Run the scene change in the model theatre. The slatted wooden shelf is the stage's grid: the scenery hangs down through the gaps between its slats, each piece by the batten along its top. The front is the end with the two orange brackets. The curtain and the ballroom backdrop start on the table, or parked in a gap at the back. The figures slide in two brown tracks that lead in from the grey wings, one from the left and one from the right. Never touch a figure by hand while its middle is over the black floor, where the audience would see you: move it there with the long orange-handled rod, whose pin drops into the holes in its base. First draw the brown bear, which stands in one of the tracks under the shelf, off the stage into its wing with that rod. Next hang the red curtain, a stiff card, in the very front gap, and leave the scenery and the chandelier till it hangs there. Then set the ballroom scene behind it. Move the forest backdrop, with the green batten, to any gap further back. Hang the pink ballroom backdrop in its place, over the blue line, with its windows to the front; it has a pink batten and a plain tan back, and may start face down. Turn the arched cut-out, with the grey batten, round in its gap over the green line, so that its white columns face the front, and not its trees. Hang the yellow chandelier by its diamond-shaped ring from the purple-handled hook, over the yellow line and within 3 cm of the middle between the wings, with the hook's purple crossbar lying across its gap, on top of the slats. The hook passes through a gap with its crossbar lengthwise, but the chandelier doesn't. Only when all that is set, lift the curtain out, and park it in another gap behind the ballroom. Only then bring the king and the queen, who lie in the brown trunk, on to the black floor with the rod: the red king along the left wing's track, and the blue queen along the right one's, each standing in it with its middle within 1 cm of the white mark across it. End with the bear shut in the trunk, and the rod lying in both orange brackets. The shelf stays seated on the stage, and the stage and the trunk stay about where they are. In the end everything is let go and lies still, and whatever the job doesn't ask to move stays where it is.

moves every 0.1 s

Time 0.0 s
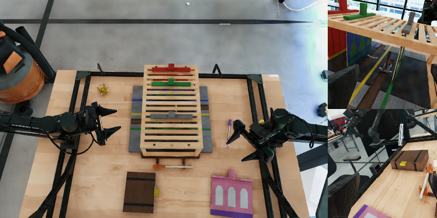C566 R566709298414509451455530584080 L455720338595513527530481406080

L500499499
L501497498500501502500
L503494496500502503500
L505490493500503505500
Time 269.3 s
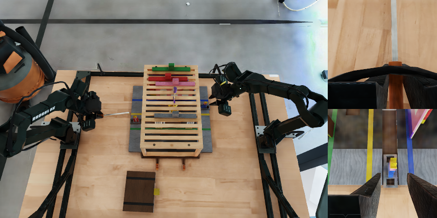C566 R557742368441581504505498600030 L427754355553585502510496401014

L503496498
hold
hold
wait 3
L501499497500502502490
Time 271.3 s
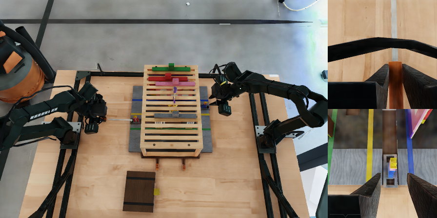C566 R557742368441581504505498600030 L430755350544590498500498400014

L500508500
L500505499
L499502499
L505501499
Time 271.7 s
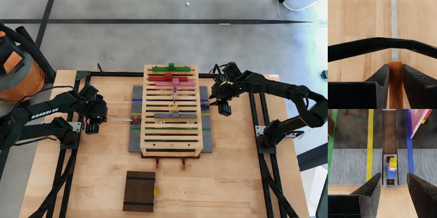C566 R557742368441581504505498600030 L431756350544590498499498400014

L512501499500501499490
L515500499
L515499500
L515499500
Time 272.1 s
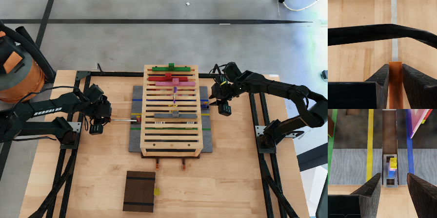C566 R557742368441581504505498600030 L436757350545589498499498400014

L516500500
L515500500
L515499501
L515499500
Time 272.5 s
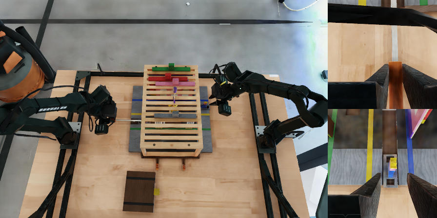C566 R557742368441581504505498600030 L442757350544590498499499400014

L516500500
L516500499
L515499500
L515499500
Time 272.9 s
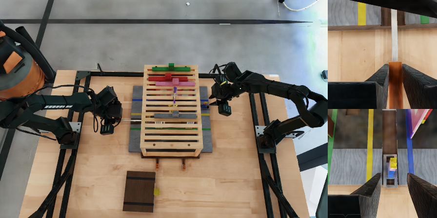C566 R557742368441581504505498600030 L448757350544590498499499400014

L515499500
L516499500
L515500499
L515500500
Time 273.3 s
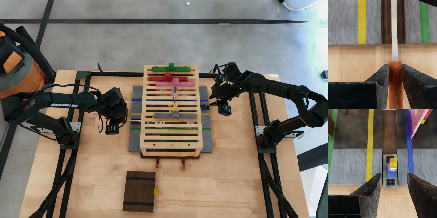C566 R557742368441581504505498600030 L454757350544590499499499400014

L515500500
L515499500499500499490
L514499500
L512500500
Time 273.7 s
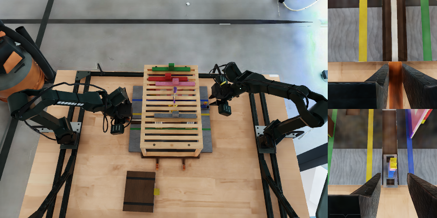C566 R557742368441581504505498600030 L459757350545589498499498400014

L512500499
L511500500
L509500500
L509499500
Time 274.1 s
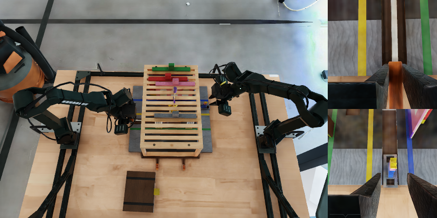C566 R557742368441581504505498600030 L463757350545589498499498400014

L508499500
L508499500
L505500499
L502500499
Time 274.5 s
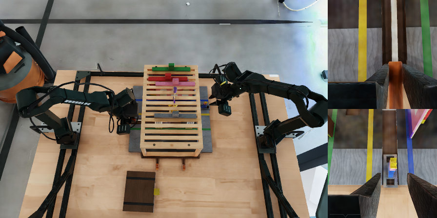C566 R557742368441581504505498600030 L466757350545589498499498400014

hold
L498498500
L497496501
L496491500
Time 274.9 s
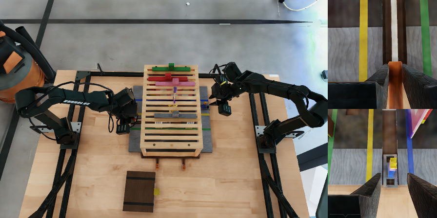C566 R557742368441581504505498600030 L465756350545589498500498400014

L496487499
L497488499
L499493500
L500498500
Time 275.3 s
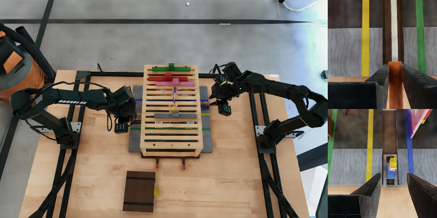C566 R557742368441581504505498600030 L464752350545590498500498400014

hold
hold
L498497498501501501490
L490492496503504504490
L480485493506507508490
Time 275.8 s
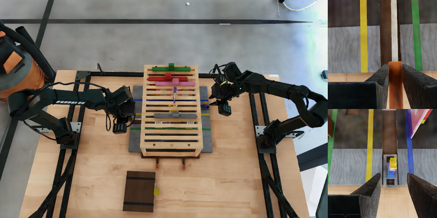C566 R557742368441581504505498600030 L461750349541591499496500400014

L471481492508509510490
L468480491508510511490
L470482493507509510490
L479488495505506506490
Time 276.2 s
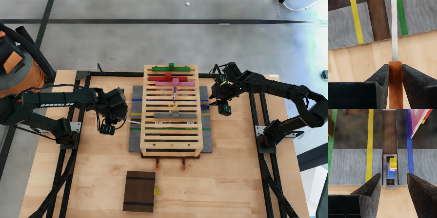C566 R557742368441581504505498600030 L451743346530595503483509402014

L491495498502502502490
L498499499
hold
hold
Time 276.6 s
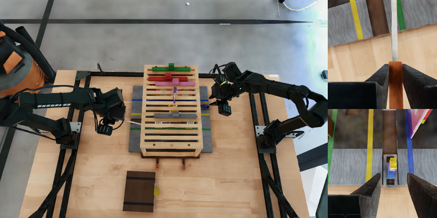C566 R557742368441581504505498600030 L448742346528596505481510402014

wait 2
L500495491500508502490
L498483469500526506490
L494473454500539508490
L492475461500534506490
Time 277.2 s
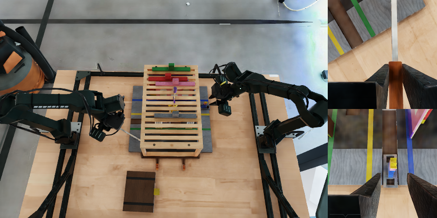C566 R557742368441581504505498600030 L446735334520598496448507415014

L494488482500517503490
L498497496499504501490
hold
hold
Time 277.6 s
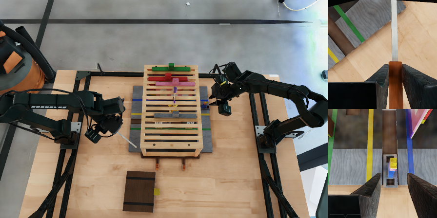C566 R557742368441581504505498600030 L445733331518598493441506420014

hold
L508496491498504499490
L524489468492515496490
L541480438485529494490
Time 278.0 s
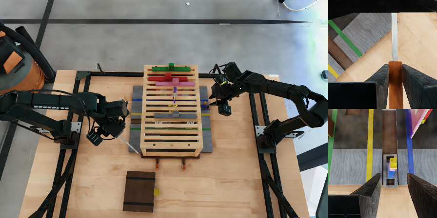C566 R557742368441581504505498600030 L452730323519597484430502428014

L547474414479538492490
L539473403478540492490
L526476411480535494490
L512484439487523497490
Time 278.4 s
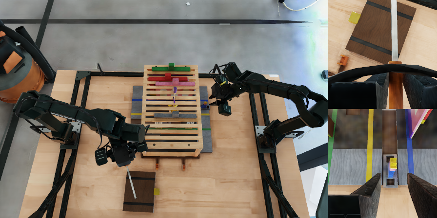C566 R557742368441581504505498600030 L465721288510586449405494471014

L504493474494509499490
L501498495
hold
hold
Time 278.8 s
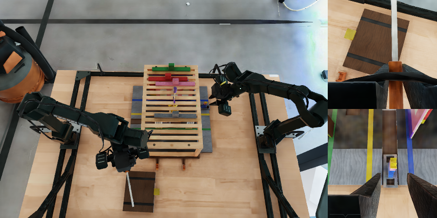C566 R557742368441581504505498600030 L465720284508584446403494475014

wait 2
L504502499
L516504497
L531509493501498499490
L545514490501496499490
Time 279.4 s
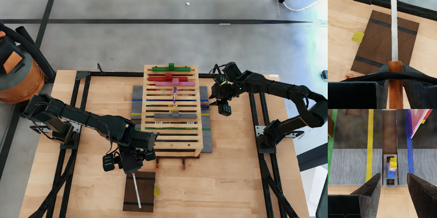C566 R557742368441581504505498600030 L471722283509584447403494474014

L555521488502496499490
L561529487502496499490
L563537486502495498490
L561543486501494498490
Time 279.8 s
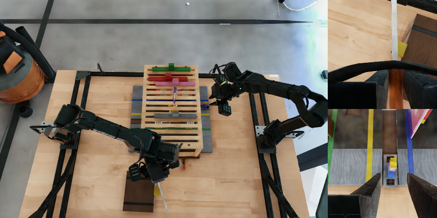C566 R557742368441581504505498600030 L497737277514585450406496467014

L555546488501494499490
L548546489501495499490
L539542491501496499490
L528534493501497499490
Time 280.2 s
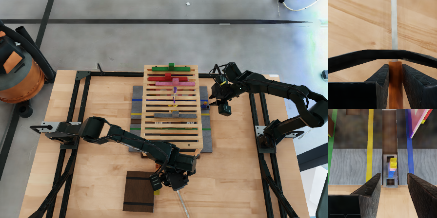C566 R557742368441581504505498600030 L514755273518586452408498461014

L516520496
L507508498
hold
hold
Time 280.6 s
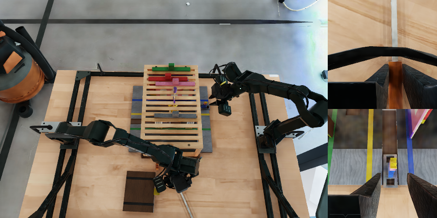C566 R557742368441581504505498600030 L517759272519586453408498460014

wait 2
L500501500
L500503500
L500506500
L500505500
L500505500
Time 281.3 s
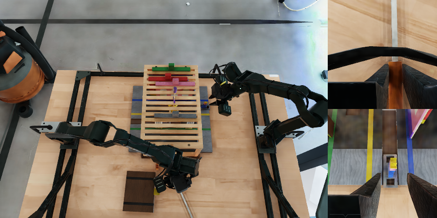C566 R557742368441581504505498600030 L517761272519586453408498460014

L499506500
L499504500500500500515
L500502500500500500515
L500500501500500500513
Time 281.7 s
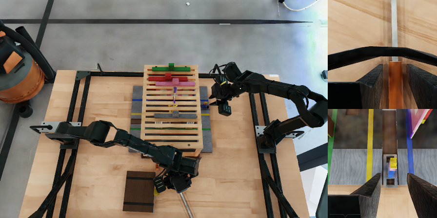C566 R557742368441581504505498600030 L517762272519586453408499460026

hold
hold
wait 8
L500494500
L500488500
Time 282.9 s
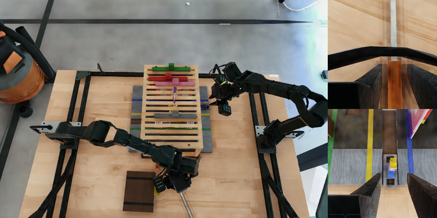C566 R557742368441581504505498600030 L517760272519586453408498460028

L500484500
L500485500
L500492499
L500496500
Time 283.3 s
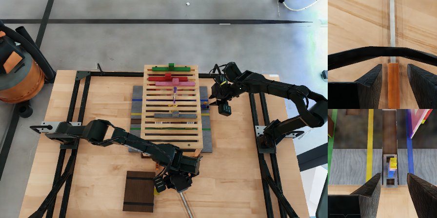C566 R557742368441581504505498600030 L517756272519586453408499460028

hold
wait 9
L500498500
L497493502
L492483503500499499500
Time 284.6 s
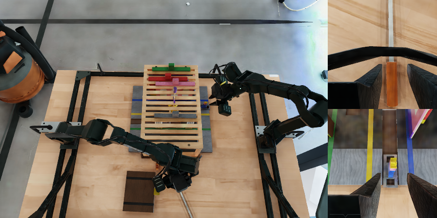C566 R557742368441581504505498600030 L516754272519586453408499460028

L486475506499499498500
L481469508499499497500
L476465509499499497500
L471463510499499497500
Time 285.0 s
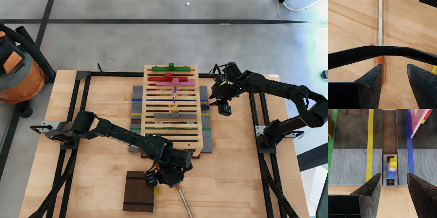C566 R557742368441581504505498600030 L508741275523585452409502459028

L466462512499498496500
L460465513499498496500
L457468515498498496500
L455472515498499496500
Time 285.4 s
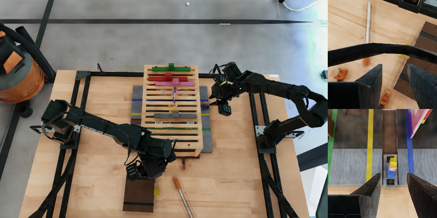C566 R557742368441581504505498600030 L493727281529582451410506457028

L453477516498498496500
L452482515499499496500
L453488514499499496500
L456494513498498496500
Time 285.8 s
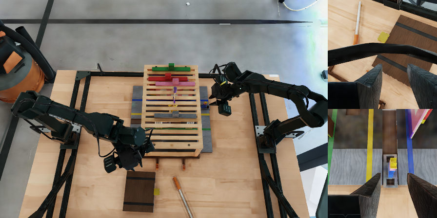C566 R557742368441581504505498600030 L474719287534579450411510455028

L459499511498498496500
L464501510499499497500
L469503509499499498500
L476504507499499498500
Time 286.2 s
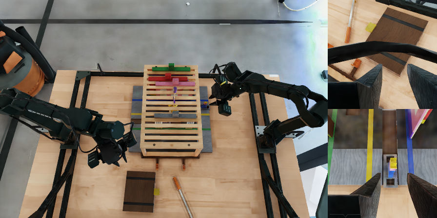C566 R557742368441581504505498600030 L460720291539577449413513453028

L482505506
L490502503
L496500501
hold
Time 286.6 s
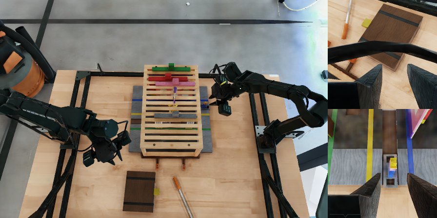C566 R557742368441581504505498600030 L457720292540576449413514453028

hold
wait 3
L499498501499499499500
L495494503497496497500
L490490507493493496500
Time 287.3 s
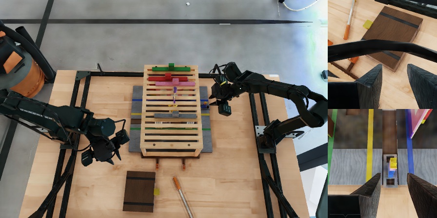C566 R557742368441581504505498600030 L455719293543574448415514449028

L485487510490490495500
L482485511487487494500
L480486511485486494500
L479488510484487493500
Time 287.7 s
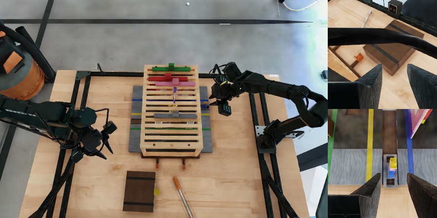C566 R557742368441581504505498600030 L450713297556562445425511435028

L480491510484488493500
L481494508485489493500
L484497506486490494500
L488498504488493494500
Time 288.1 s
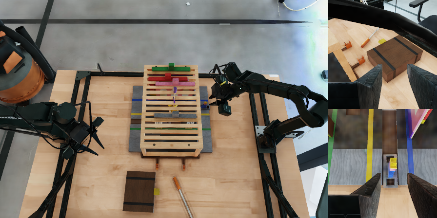C566 R557742368441581504505498600030 L442710300572542444438502421028

L492499504490495495500
L496499503494497497500
L498500501
hold
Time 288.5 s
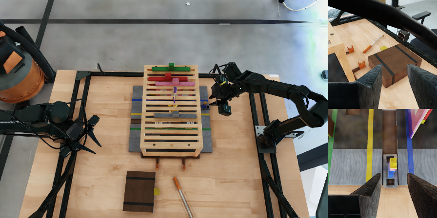C566 R557742368441581504505498600030 L440709301576534444441498419028

hold
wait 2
R497497496499499499500
R490490484497496499500
R483478466496491499500
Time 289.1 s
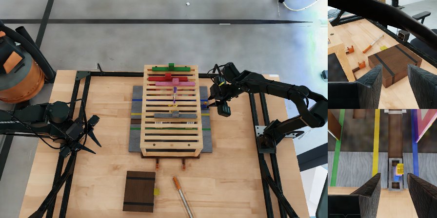C566 R554739363442581500501500600030 L440709301576534444441498419028

R480469448495487499500
R482461434494485499500
R489457425493483498500
R501455421493482497500
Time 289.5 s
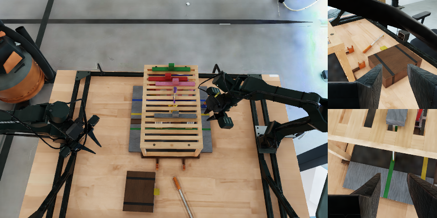C566 R548724337446582481479509597030 L440709301576534444441498419028

R513456421493482496500
R522459429494484496500
R526465441496486496500
R525474458497490496500
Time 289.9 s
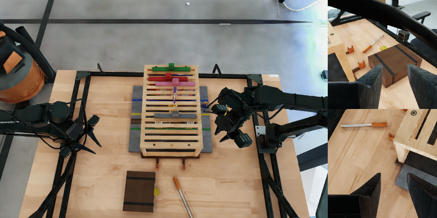C566 R555709311457583464460518590030 L440709301576534444441498419028

R517484476498494498500
R507493491
R502498498
hold
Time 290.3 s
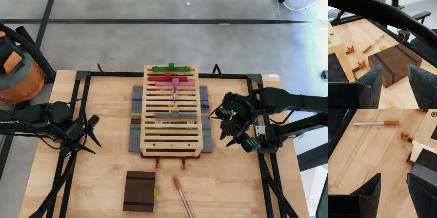C566 R558706307459583462457519588030 L440709301576534444441498419028

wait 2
R499500499501499500500
R494500498502495500500
R488500496503491500500
R483501495504487501500
R478504492505483501500
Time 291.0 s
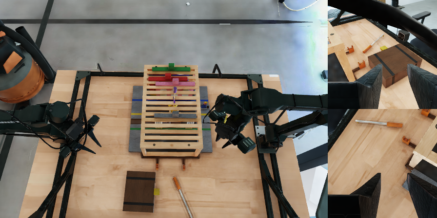C566 R553707305464584460445515582030 L440709301576534444441498419028

R472507490506480502500
R468510487507477502500
R466514484507474502500
R464519481507472502500
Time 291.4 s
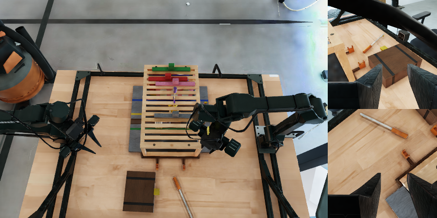C566 R540712300476587458421508561030 L440709301576534444441498419028

R464526479506470502500
R464531477506469503500
R466535475505469503500
R470539474504470502500
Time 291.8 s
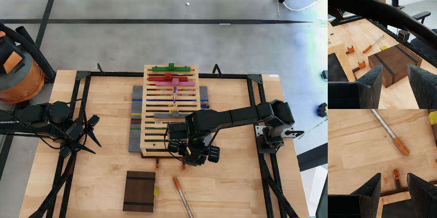C566 R527723292490590457404502528030 L440709301576534444441498419028

R474542474503470502500
R479544475502472502500
R483543476501474502500
R488542478501476501500
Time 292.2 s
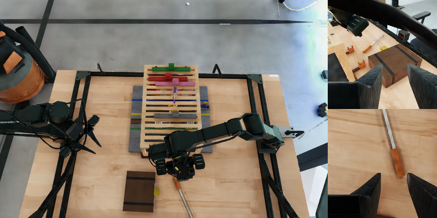C566 R517743281506591458401500485030 L440709301576534444441498419028

R491537480500479501500
R494531484500483501500
R497524489500488501500
R498514494500493501500
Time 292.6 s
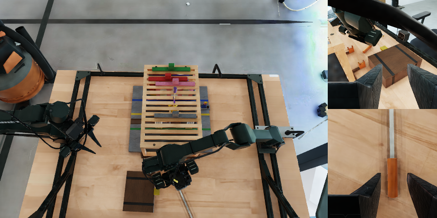C566 R515754276514591460407499465030 L440709301576534444441498419028

R499506498
hold
hold
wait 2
R501504499
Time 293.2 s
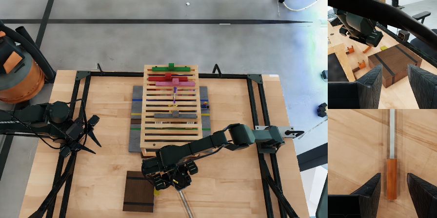C566 R515755276514591460407499463030 L440709301576534444441498419028

R501508498
R502510497
R501508498
R502508498
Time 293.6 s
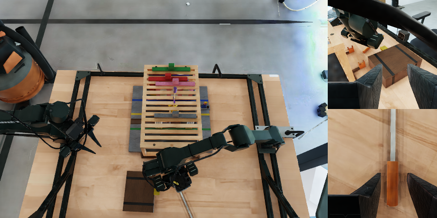C566 R516759275514591460407499463030 L440709301576534444441498419028

R501506498
R501506499
R501505499
R502506499
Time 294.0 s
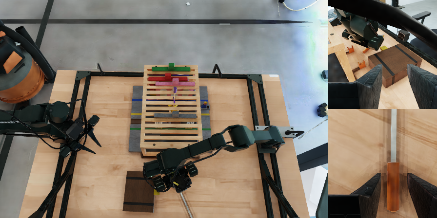C566 R516761274514591460407499463030 L440709301576534444441498419028

R501504499
R501504499
R500504499
R500503500
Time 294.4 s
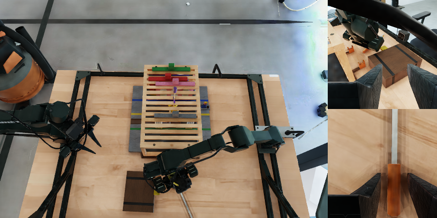C566 R516762274514591461407499463030 L440709301576534444441498419028

R501501500500501500470
R500500500500501500470
R500500500500500500482
R500500500500500500488
